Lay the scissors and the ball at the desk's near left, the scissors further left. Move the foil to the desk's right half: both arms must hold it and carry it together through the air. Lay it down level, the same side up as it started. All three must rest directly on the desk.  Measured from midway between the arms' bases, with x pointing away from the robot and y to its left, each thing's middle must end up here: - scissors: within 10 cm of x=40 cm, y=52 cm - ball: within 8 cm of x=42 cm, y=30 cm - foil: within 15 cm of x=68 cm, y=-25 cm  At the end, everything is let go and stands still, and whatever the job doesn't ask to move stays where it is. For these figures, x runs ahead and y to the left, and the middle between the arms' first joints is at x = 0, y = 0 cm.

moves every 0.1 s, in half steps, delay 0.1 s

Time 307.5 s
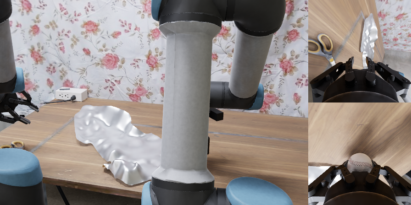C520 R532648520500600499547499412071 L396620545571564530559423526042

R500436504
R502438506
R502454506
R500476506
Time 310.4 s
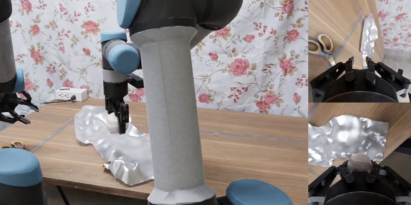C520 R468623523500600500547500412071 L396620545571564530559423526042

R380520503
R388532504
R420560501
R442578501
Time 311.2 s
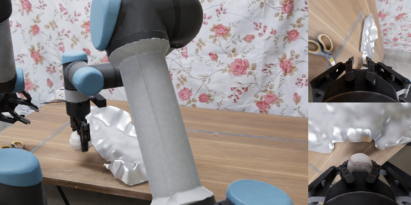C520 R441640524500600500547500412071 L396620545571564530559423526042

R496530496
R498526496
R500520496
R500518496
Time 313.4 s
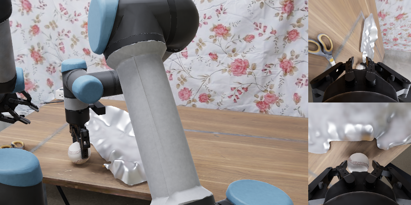C520 R440644523500600499547499412085 L396620545571564530559423526042

R509376527508484506500
R513362545513474511500
R526390572523458515460
R533430584529446520460
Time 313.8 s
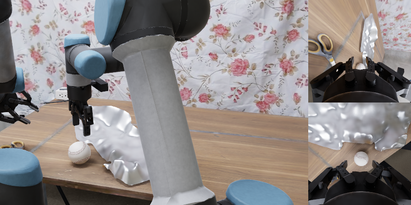C520 R442624528496600504557506418085 L396620545571564530559423526042

R544472603533438522460
R548484609533436522461
R550496613533436522474 L510510505500500500479
R550500613533436522487 L522518509500500500479
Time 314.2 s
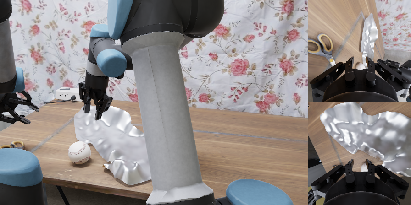C520 R449618546478596519581529448038 L396621545571564530559423525041

R550504613533436522500 L545538519500498500480
R552502615533436522500 L561548523500498500495
R552502613533436520500 L573560528
R552502613533436522500 L573558528500498500500
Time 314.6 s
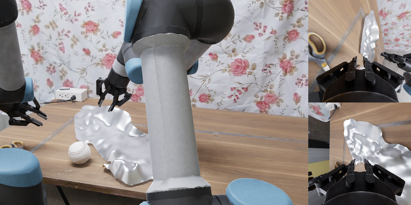C520 R458619567455586524588548492031 L405627548570564531559423526021

R550502613533436522500 L573560528
R550502613533436522500 L573558528498496500500
R544506603531440520500 L557548521
R539512590529442520500 L541534514
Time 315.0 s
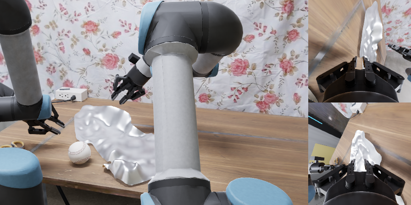C520 R466620587435574517574556537031 L418637554570564532558423527021

R525534584525450517500 L520516505
R517552583521458513500 L508508500
R508554563516472509500
R506544542512478507500
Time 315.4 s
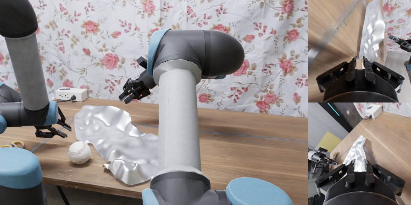C520 R470626602424565506552555565031 L422640555570564532558423527021

R503522520506490504500
R503508510
R504498502
R504498502
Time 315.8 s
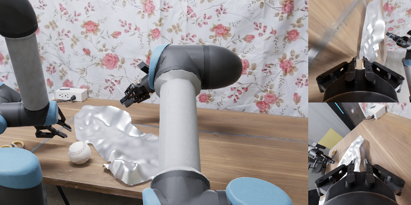C520 R470631605422563503546554571031 L422641555570564532558423527021

R504496502
R504496502
R504496502
R504494502
R504496502
R504496502
R504496502
R504496502
R504496502
R502496502
R502496502
R500496502
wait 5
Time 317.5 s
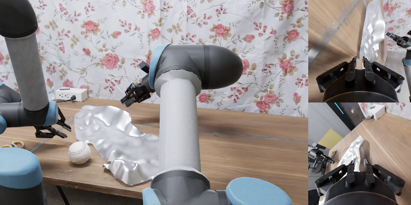C520 R470630606422563503546554571031 L421641555570564532558423527021

hold
R490508503 L508512502
R480518505500502500500 L516524505
R472524506 L526534509
R474524503 L529534510
R474526501 L531524512
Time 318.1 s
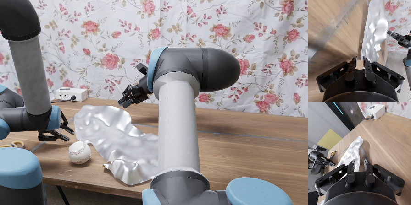C520 R467633607422563504547553570031 L424645556570564532558423528021

R474526501 L531514514
R472526500 L531504514
R474524501 L531502516
R476524501 L529500516
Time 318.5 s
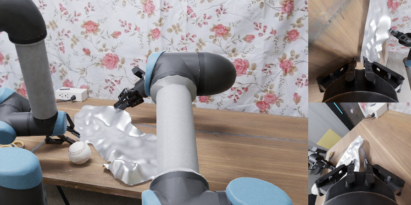C520 R463636607422563504547553570031 L429648558570564532558424528021

R476522501 L527502516
R484516499 L518500509
R492508500 L510498507
R498504500 L506496504502500500479
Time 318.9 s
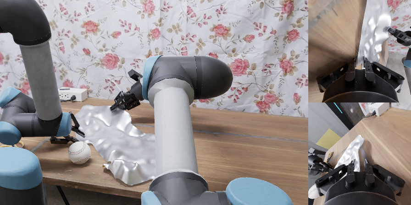C520 R459639607422563504547553570031 L432649559570564532558424528021

R498506500 L506496504502500500479
R498506498 L504498502500500500481
R498506498 L504500502500500500486
R498504498 L504498502500500500487
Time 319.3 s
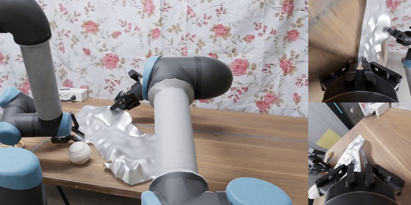C520 R459639607422563504547553570031 L433648560569564532558423528012

R498504498 L504498502500500500488
R498504498 L504500500500502500488
L504498502
L502498502
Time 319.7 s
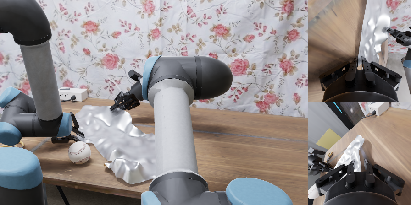C520 R459639607422563504547553570031 L433648560570564532558423527011

hold
hold
L502498502
L502498502
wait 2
R500500500500500500469
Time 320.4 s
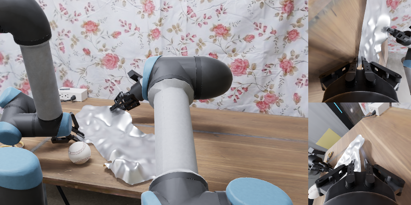C520 R459639607422563504547553570031 L433648560570564532558423527011

R500500500500500500469
R500500500500500500470
R500500500500500500484
L502498500
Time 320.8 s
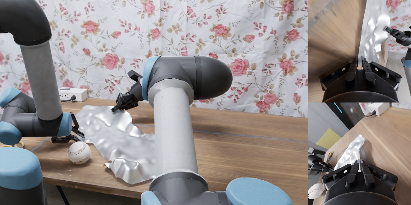C520 R459639607422563504547553570004 L433648560570564532558423527011

hold
R500494500 L502492502
R500488500 L502486500
R500472500 L502472500
R500458500 L502460500
R500448500 L500452502
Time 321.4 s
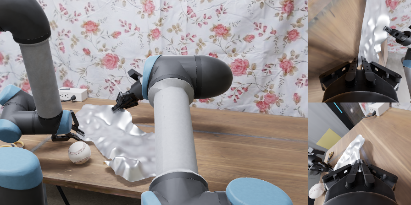C520 R459637607422563504547554570003 L433646560570564532558423528011

R500446500 L500450502
R500458500 L500462500
R500468502 L500472502
R498482502 L500488502
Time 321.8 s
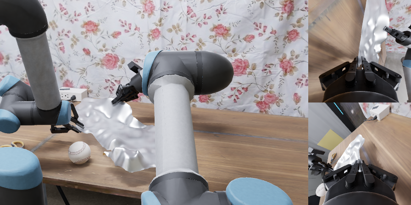C520 R459630607422563504547554570003 L433638560570564532558423528011

R498484502 L500492502
R498488500
R498490500
R498490500
R498490500
R498490500
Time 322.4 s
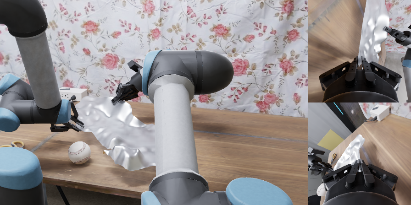C520 R459629607422563504547554570003 L433637560570564532558423527011

R498492500
R498496500
hold
hold
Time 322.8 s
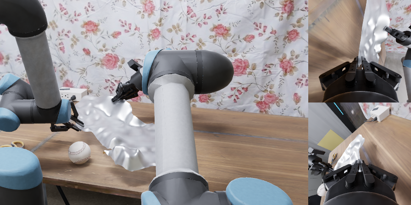C520 R459629607422563504547554570003 L433637560570564532558423527011

hold
R508494500 L508496500
R518492499 L516494501
R544484497500504500497 L540486502500502500490
R562482496 L556482501500504500490
R586478495500508500497 L576476500500506500490
R595478493500506500497 L586476499500508500490
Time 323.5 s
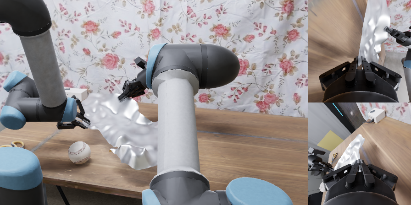C520 R468626607423563506549553569003 L440634560570564531558423526011

R607482492500508500497 L594482499500508502490
R609486492500508500497 L596486501500510502490
R611494492500510500497 L596492501500508500490
R611496492500510500497 L596496501500510500490
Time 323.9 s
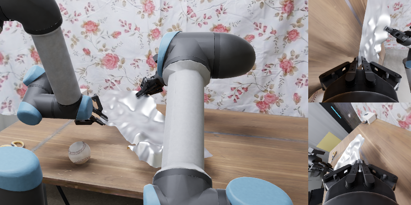C520 R487622606423563510552553567003 L457631560571565527560424523010

R611500492500508500497 L598500502500508500490
R613500492500508500497 L598502504500510500490
R611502492500508500497 L598502502500508500490
R611502492500510500497 L598504502500508500490
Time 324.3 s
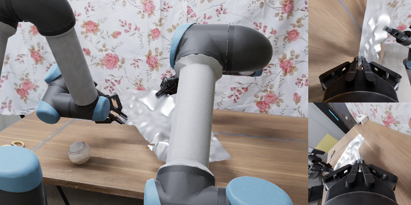C520 R507622604424563514556553564003 L475630561573564523561423520010

R611502492500510500497 L598504502500508500490
R613502490498508500497 L598504504498508500490
R613502490498508500497 L598504502498508500490
R613502490500508500497 L598504502500508500490
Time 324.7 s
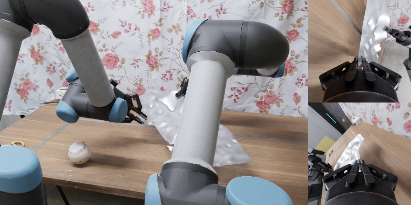C520 R527622603425563518559553561003 L492630561574564519562423517010

R613500490500510500497 L598506502500508500490
R613500490500508500497 L600506502500510502490
R613502490500510500497 L600506502498510502490
R611502490500508500497 L598504502500508502490
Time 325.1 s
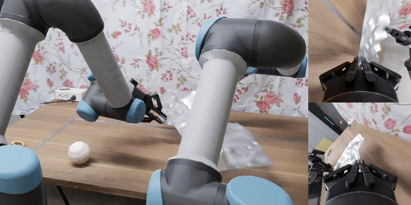C520 R547622601426563522562553557003 L510630561575564515563423513010

R611504488500510500497 L598506502500508500490
R611502488500508500497 L598506502500508500490
R613510488500510500497 L600512504498510500490
R613514488498510500497 L600514504498510500490
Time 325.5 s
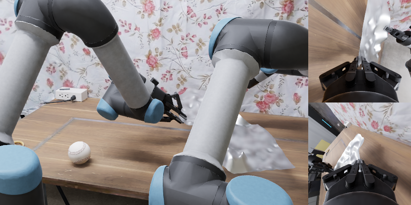C520 R567621599427563527565553554003 L528630562576564511563423509010

R609528490498510502497 L596528501500508502490
R603540490498508502497 L592536499500506502490
R587560491 L578556498500506502490
R575570490500504500497 L566568500
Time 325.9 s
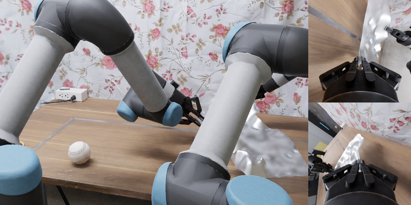C520 R586625598428563530568553550003 L545634562576564507564423506010

R550570493 L546568501
R538560494 L534558500500502500490
R520546497 L516542499
R510538497 L508534498
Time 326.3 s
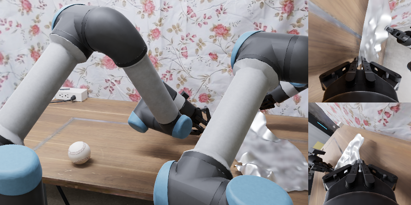C520 R594635597429563531569553550003 L553645562576564506564423505010

R504524498 L502520500
R504516498 L502514500
R504512498 L500506500
R502512498 L500508498
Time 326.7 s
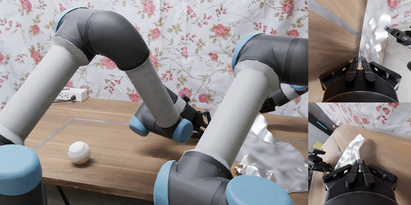C520 R595638597429563531569553550003 L554647562577564506564423504010

R502512498 L500508498
R502510498 L500508498
R502510498 L500508498
R502512498 L500508498
R502512498 L500508498
R502510498 L500508498
R502510498 L500508498
R502510498 L500508498
R502510498 L500508498
R502508498498502500528 L500506498498500502514
R502506498498502500528 L500504498498500502511
R502506498498502500528 L500504498498500502511
R502504498500500502517
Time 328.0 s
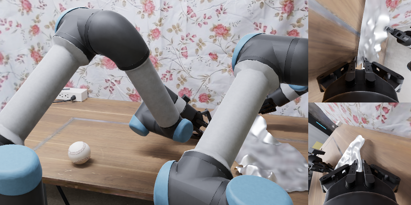C520 R595638597429563531569553549019 L554647562576564505564424505020

R512496495500500502506 L488500499
R523486489 L474496499
R539476484 L456492496
R547466481 L446490495
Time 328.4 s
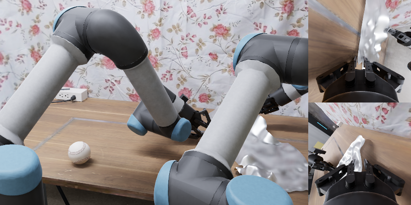C520 R597637596429563531569554549031 L551647562576565505564424505021

R551456479500502498512 L444472497500500500521
R547450479500502498512 L448456497500500500521
R542426472500502498512 L450426497500500500520
R540406466 L448406497500500500507
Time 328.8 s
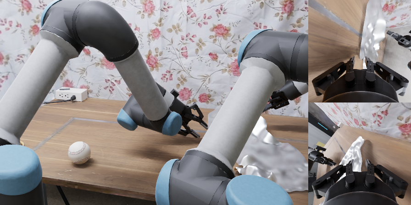C520 R605627591429563531569554548042 L541639561576564505564424505042

R538392462 L448396497
R536394464 L450400495
R530418474 L462428496
R523442481 L472450498
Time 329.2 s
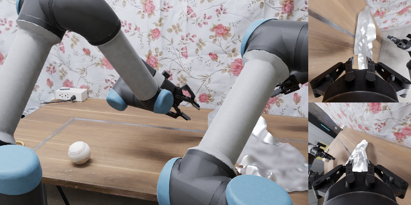C520 R610611586429563531569554548042 L534622561577564505564423504042

R515476491 L484482499
R510488495 L490496499
R506498498 L494506500
R506498498 L496506500
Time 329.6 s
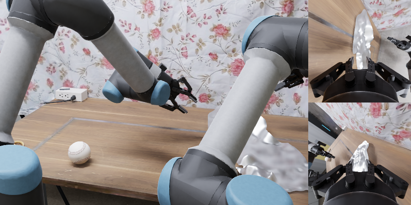C520 R611606584429563531569553548042 L532617560577564505564423504042

R506500498 L496506500
R506500500 L496506500
R506500500 L496506500
R504500500 L496506500
R504502498 L498504500
R504502498 L498504498
L498504498
hold
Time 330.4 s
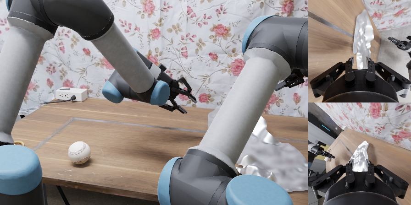C520 R611605584429563532569553548042 L532617560576564505564423504042

hold
hold
hold
hold
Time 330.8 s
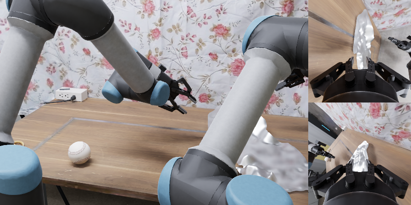C520 R612605584429563532569553548042 L532617560576564505564423504042

hold
hold
hold
hold
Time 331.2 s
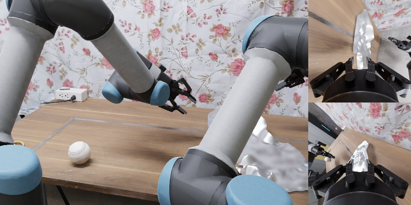C520 R612605584429563532569553548042 L532618560576564505564423505042

hold
hold
hold
hold
